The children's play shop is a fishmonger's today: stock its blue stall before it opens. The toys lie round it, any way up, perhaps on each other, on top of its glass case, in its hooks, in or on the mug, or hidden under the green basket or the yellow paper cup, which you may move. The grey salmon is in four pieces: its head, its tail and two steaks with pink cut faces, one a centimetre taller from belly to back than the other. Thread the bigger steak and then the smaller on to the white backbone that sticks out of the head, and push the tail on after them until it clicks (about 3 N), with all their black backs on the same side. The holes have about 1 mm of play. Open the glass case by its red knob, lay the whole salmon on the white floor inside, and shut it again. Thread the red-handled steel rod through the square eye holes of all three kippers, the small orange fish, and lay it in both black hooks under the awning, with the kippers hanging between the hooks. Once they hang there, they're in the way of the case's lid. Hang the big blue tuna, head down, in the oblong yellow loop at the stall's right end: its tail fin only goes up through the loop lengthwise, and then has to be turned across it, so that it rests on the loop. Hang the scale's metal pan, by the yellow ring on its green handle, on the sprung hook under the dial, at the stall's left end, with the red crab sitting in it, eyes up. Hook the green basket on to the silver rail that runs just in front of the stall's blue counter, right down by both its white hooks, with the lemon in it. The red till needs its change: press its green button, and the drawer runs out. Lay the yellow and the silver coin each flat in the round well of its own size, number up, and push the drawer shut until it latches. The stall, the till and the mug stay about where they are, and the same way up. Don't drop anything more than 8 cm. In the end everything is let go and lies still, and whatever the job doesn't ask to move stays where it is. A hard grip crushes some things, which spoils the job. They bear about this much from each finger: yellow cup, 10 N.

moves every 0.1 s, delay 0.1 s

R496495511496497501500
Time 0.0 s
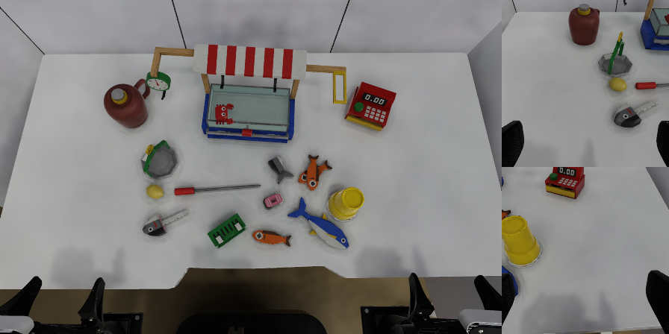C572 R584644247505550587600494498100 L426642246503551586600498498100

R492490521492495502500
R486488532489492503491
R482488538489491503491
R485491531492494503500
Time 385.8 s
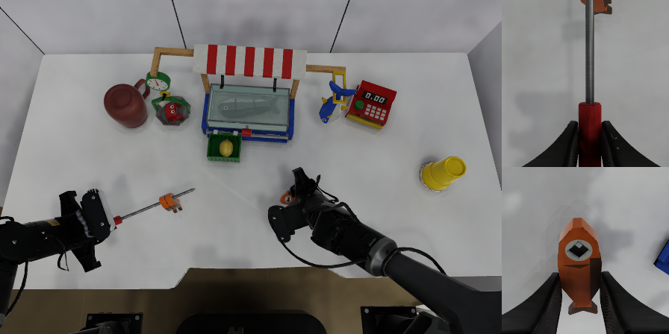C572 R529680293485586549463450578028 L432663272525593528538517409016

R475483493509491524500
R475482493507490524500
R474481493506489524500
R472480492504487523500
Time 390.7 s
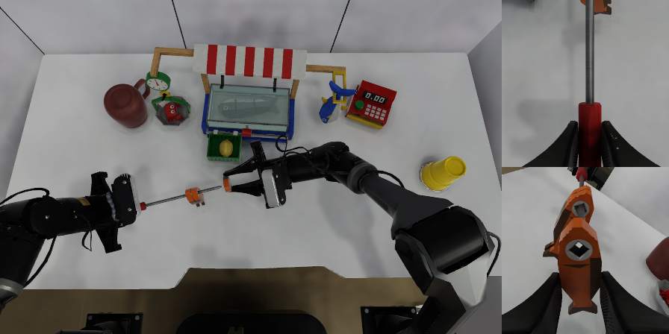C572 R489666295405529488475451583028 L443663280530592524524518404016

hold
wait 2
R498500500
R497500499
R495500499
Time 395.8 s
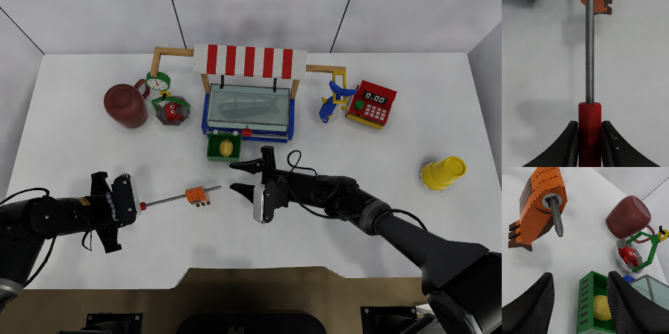C572 R495663299415540533503439579039 L443663280530592524524518404016

R542492511500525493500 L502494512506501501490
R545491510499524493500 L504488523512502502490
R533494506499517495500 L504488522511502502490
R533493505498516496500 L506487525513503502490
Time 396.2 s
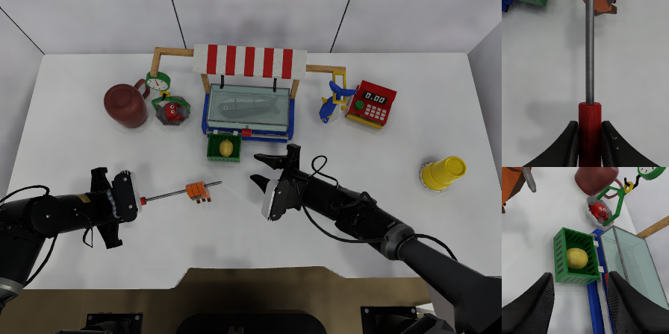C572 R507659303429545554518438576039 L444661285529590532522526406016

R537491504498517497500 L508486527515504503490
R535492503497516498500 L508487526514504502490
R538491502497516498500 L510486527516504502490
R542491502496518498500 L512486528517504502490
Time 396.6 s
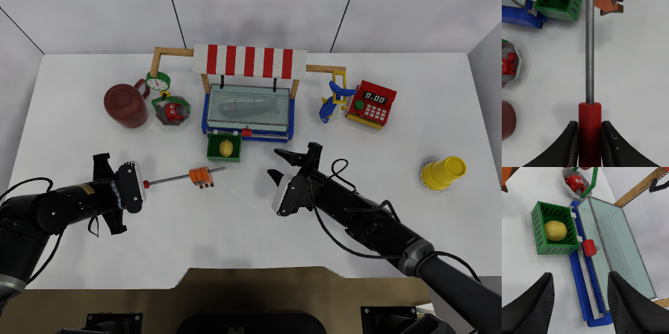C572 R516656304439547564529439573039 L446657292528586543519539410016

R539491501496516499500 L512487525516504502490
R541492499496516499500 L512487524516504503490
R543491496495517500500 L513487524517505503490
R542492495495516500500 L513488523516504502490
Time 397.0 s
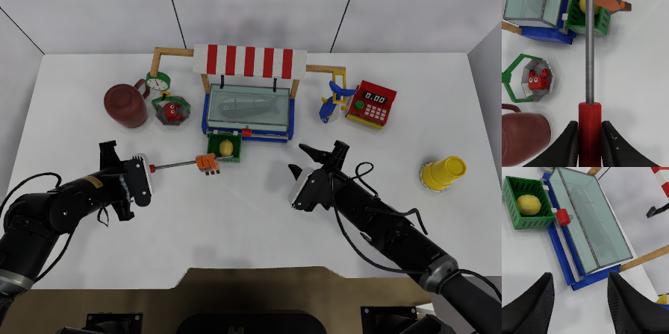C572 R527652305450549571540441570039 L449654299528579554514552416016

R543493492494517500500 L513489523516504502490
R545494490494517500500 L514491521516504502490
R545495488494517501500 L515492520516504502490
R545497485494516500500 L515492519516504502490
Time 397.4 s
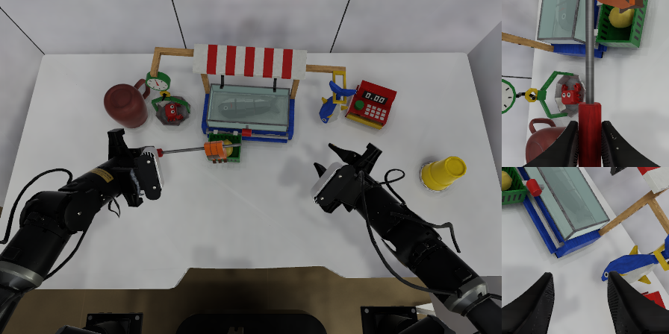C572 R542648303465553577555445563039 L454651307529569567509568427016

R545498481493515500500 L515491519516504502490
R545500479492515501500 L516490519516503502490
R531501484494510500500 L511493514512502501490
R529504480493509500500 L512492514512502501490
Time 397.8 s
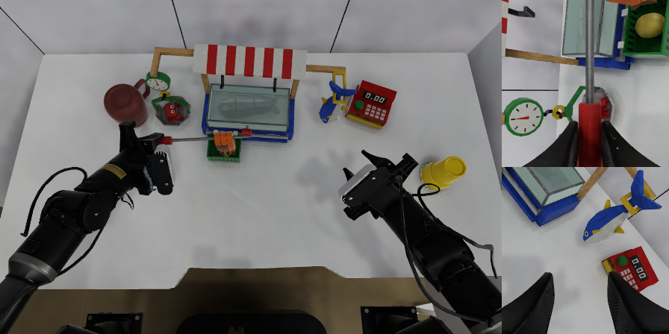C572 R555646298476558578565450557039 L458648314530558576504578438016

R531505475493510500500 L514492515513502501490
R536507469491512500500 L517490517515503501490
R527507476493509500500 L513492513512502501490
R524509473492508500500 L513491513512502501490
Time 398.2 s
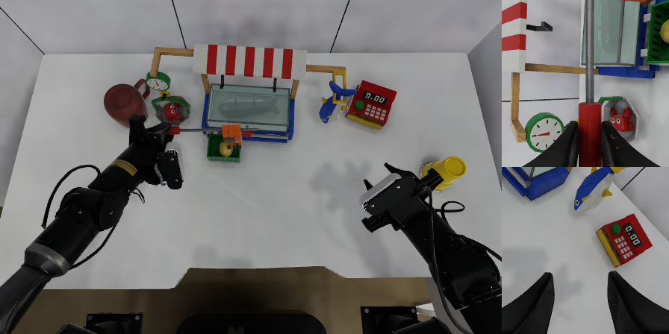C572 R564646291484563576572454553039 L462647319531549581500586448016

R522511470492507500500 L515491514512501500490
R523512468491506500500 L516490516513501500490
R520512470492505500500 L514489515512501500490
R512509480494503500500 L509489510509500499490
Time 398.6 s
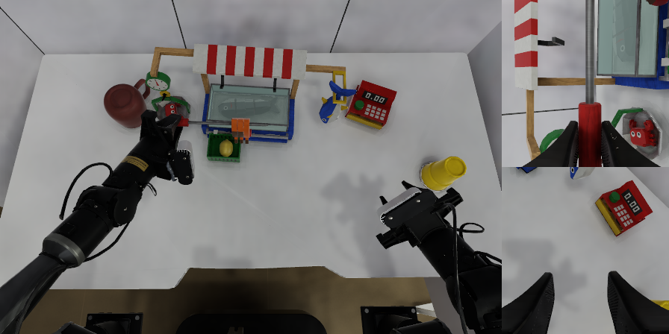C572 R571648283489568572576459551039 L466647323532542585498590457016

R506506488497502500500 L510487511510501499490
R504505494 L511487511510501499490
R503504496 L512487512510501498490
R503504497 L511487510509501498490
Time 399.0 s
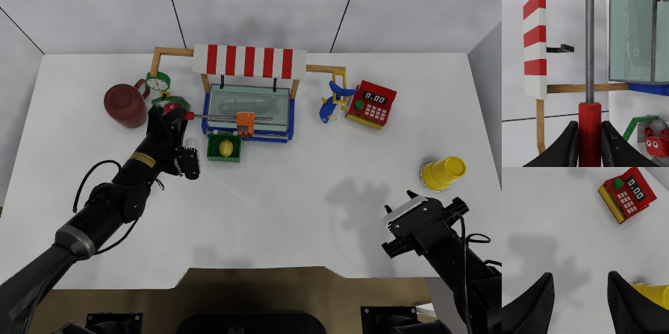C572 R572649281489569571576460551039 L469646326532536588496593464016

R503503497 L510487509508501498490
R502502498 L509487508508501498490
R502502498 L509488508508501498490
R502501499 L509488507508501498490
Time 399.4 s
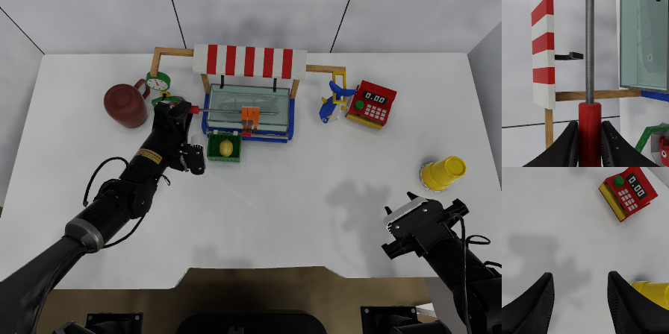C572 R572649280489570571577461550039 L471645329533531589496595469016

L508488506507501498490
L506488504505501498490
L505489502504500498490
L504490501503500498490
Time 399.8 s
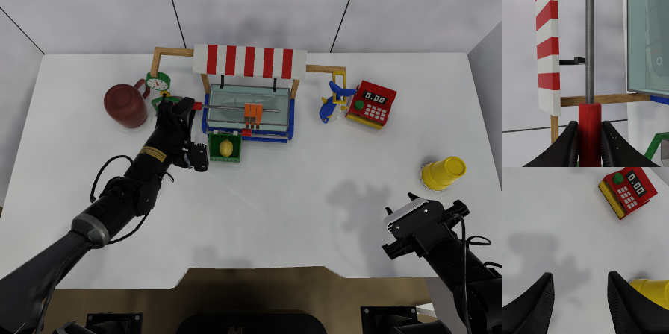C572 R572650280490570571577461550039 L472644330533528590495596472016

L503490500503500498490
L502491501503500498490
L502491501503500498490
L502491501503500498490
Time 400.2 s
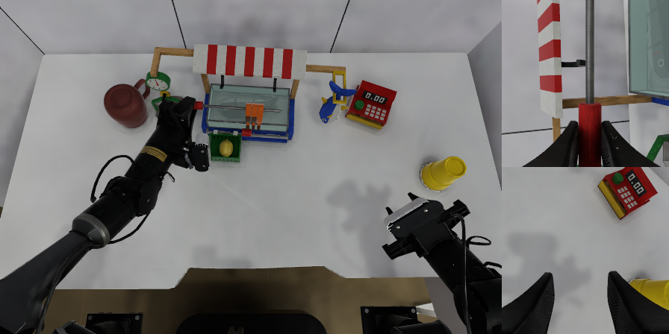C572 R572650280490570571577461550039 L472644331534527590495596473016

L501494500
L501496500
L500498499
hold
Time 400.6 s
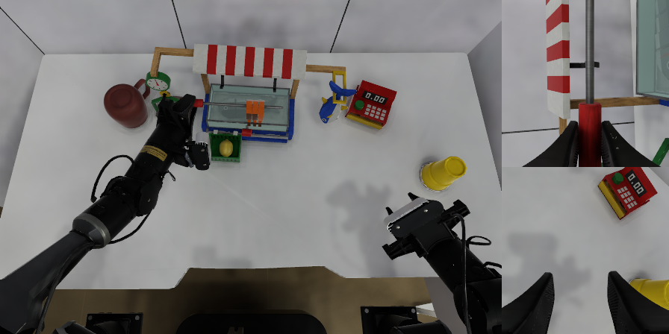C572 R572650280490570571577461550039 L473642331534525591497597474016

hold
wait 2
L501500509
L501501519500501500490
L502502526500502499490
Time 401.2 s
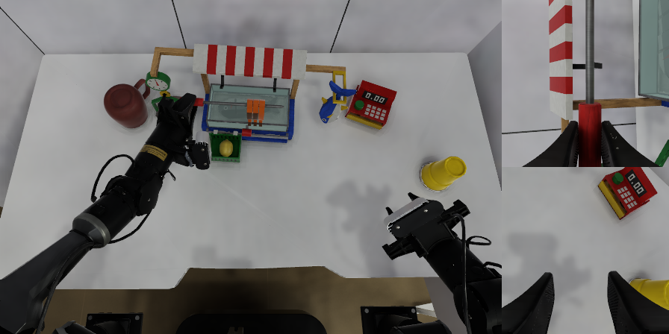C572 R572650280490570571577461550039 L474641333535523591498597476016

L501506527
L500508519
L499508515
L499508513
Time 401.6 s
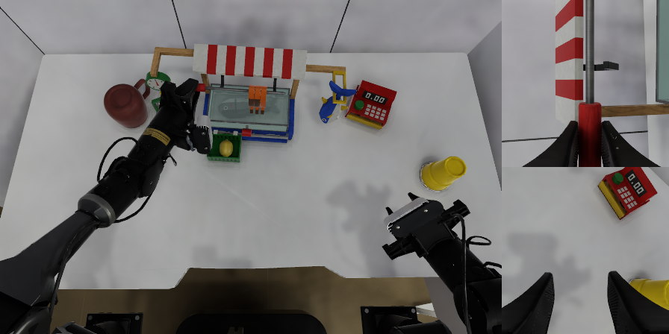C572 R572650280490570571577461550039 L474641339537522590498597477016

L498509514
L498510513
L498512512
L498512510
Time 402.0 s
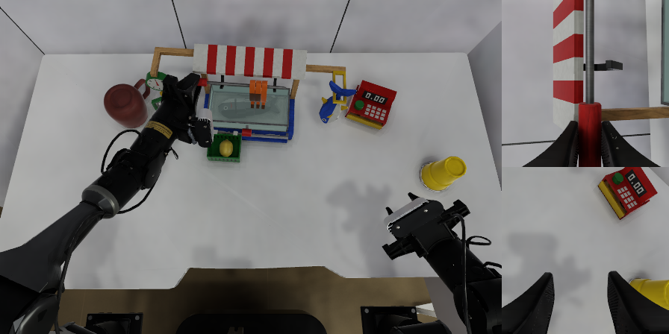C572 R572650280490570571577461550039 L474642343537522590498597477016

L497511508
L497511507
L497512506
L497511506
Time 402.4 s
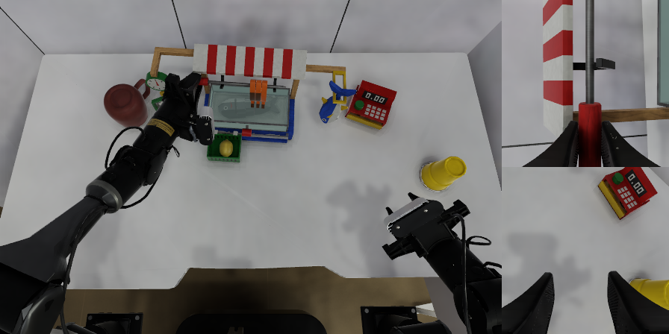C572 R572650280490570571577461550039 L475645344537524590497597475016

L497507505
L497505504
L497504503
L497503503
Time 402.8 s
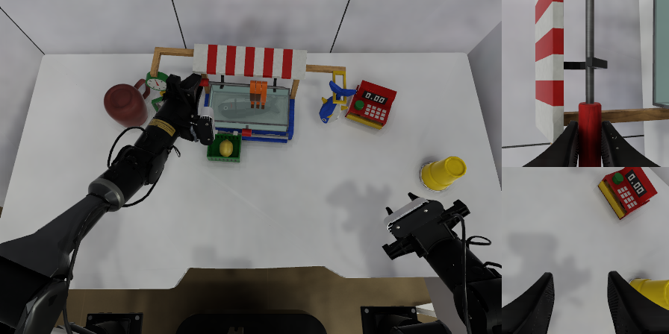C572 R572650280490570571577461550039 L475646345537524590497597475016

L497503503499500500514
L497504503499500500509
L497503503499500500506
L498504501
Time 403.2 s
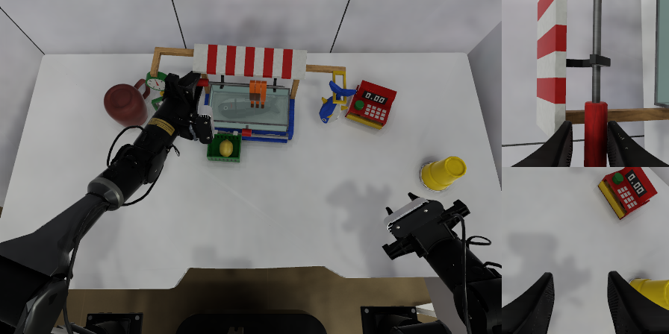C572 R572650280490570571577461550039 L474646345537524590499597475025

L499504501
L499504500
L500503500
L500503499
L500503499
L500503499
L500503499
L500503499
L500502499
L500502499
L500502499
L500502500
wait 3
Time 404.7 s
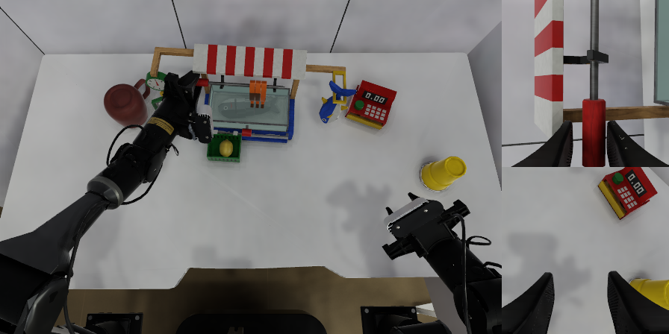C572 R572650280490570571577461550039 L474646346537524590498597475024

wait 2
L495499488
L489499476
L483495466499499499500
L479491462499498497500
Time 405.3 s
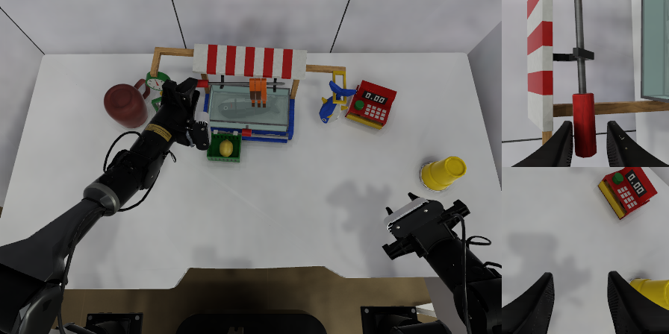C572 R572650280490570571577461550039 L472648341536526589497596473024

L485491474499498497500
L483489476496496494500
L479488474493494492500
L475490471490493491500
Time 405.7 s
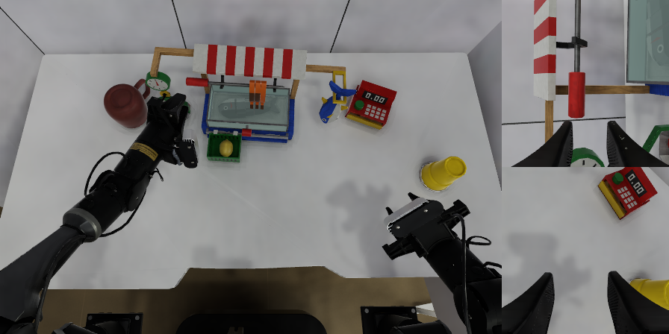C572 R572650280490570571577461550039 L466645330535529589501595469024

L473492469488491489500
L472494467487490488500
L477495472489491490500
L476496471488490488500
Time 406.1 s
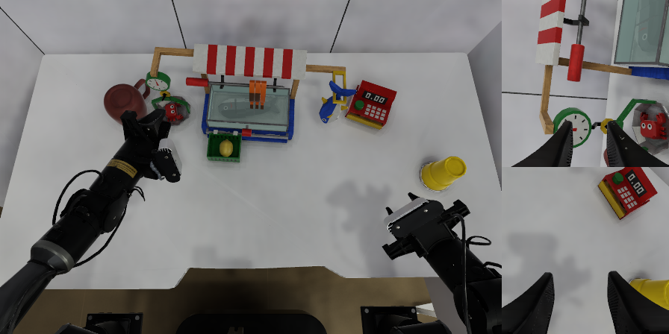C572 R572650280490570571577461550039 L457643320529537588513590458024

L475495469487488487500
L480496475489490489500
L481498474488489489500
L479498470487488487500
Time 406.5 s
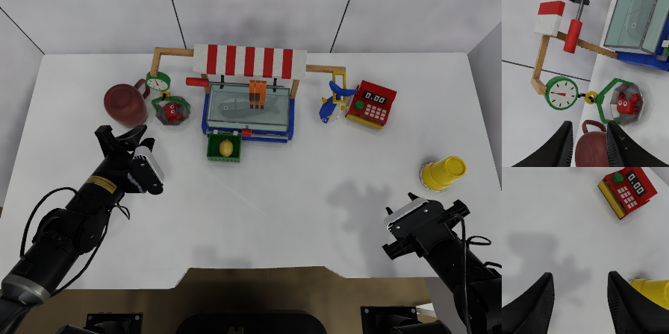C572 R572650280490570571577461550039 L450642311525545586528582449024

L476499464486485486500
L475501462485484486500
L475504462485483486500
L477506461485483486500
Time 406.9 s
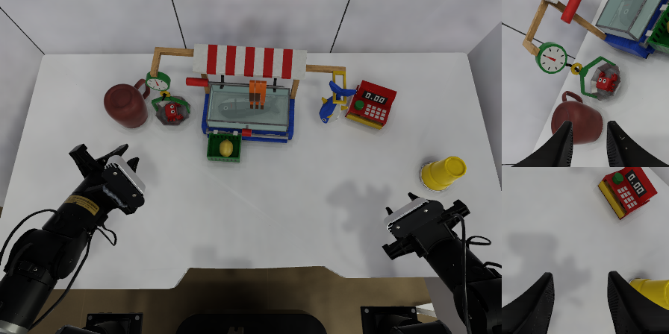C572 R572650280490570571577461550039 L443641299518555582547568444024

L480509461486484486500
L482511463488485488500
L486510469490488490500
L490509475492490491500
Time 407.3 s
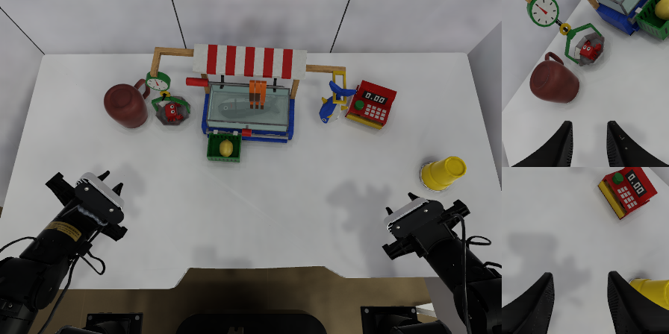C572 R572650280490570571577461550039 L437645287513564576564553445024

L493508480494492493500
L495508484495494494500
L496507486496494495500
L497505489497496496500
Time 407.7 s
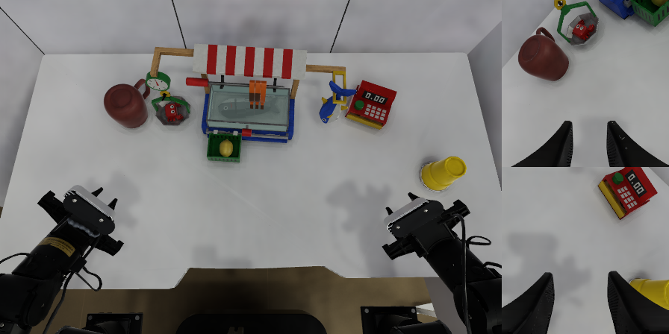C572 R572650280490570571577461550039 L435647282511568573571546447024

L497504490497496496500
L497504491498497497500
L498504491498497497500
L498504491498497497500
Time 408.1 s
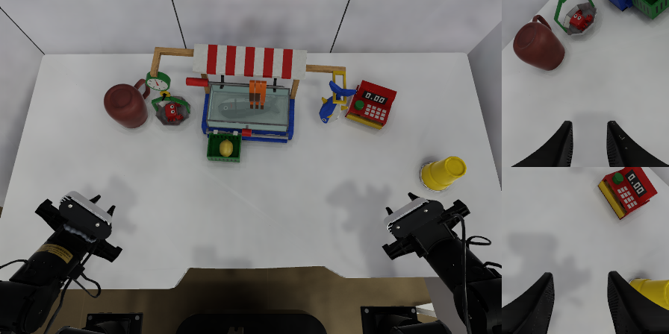C572 R572650280490570571577461550039 L434649279510569571573543448024

L499502494498497497500
L500501496499498497500
L501500498
L501499498
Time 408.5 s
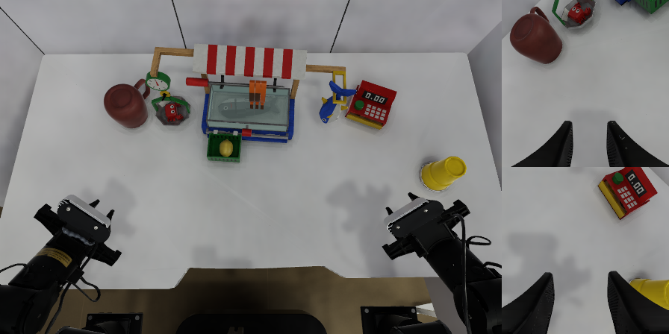C572 R572650280490570571577461550039 L433649278509571570575541449024

L501499499
L501499499
hold
hold
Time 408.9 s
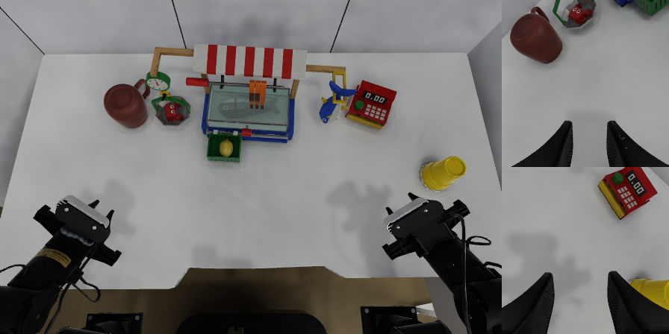C572 R572650280490570571577461550039 L433649277510570570576540449024

hold
hold
hold
hold
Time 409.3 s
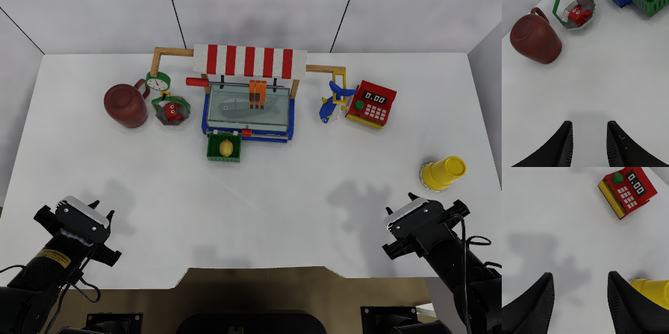C572 R572650280490570571577461550039 L433649277510570571576540449024

hold
hold
hold
hold
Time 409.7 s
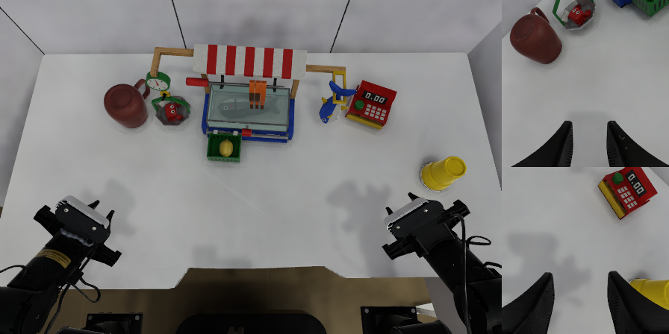C572 R572650280490570571577461550039 L433649277510570571576540449024

hold
hold
hold
hold
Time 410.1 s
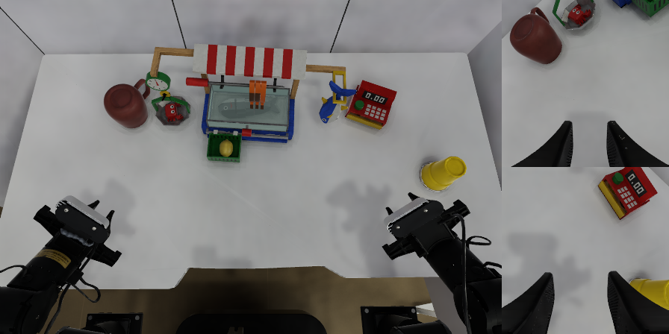C572 R572650280490570571577461550039 L433649277510570571576540449024

hold
hold
hold
hold
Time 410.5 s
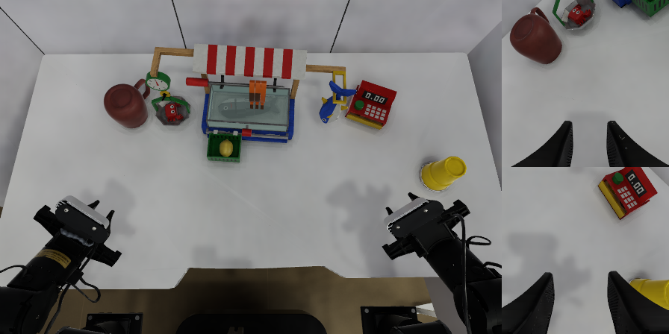C572 R572650280490570571577461550039 L433649277510570571576540449024

done
